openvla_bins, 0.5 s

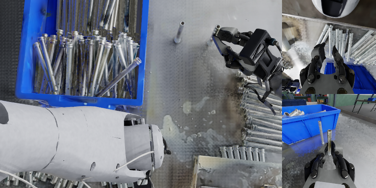R 171 -131 916, -80 -56 21, 58 -80 10, 10. L -14 160 906, 2 29 96, -100 9 -1, 21. Camera 968, 0 -16 -99

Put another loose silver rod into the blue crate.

128 128 129 128 126 130 0 128 128 128 128 128 128 41
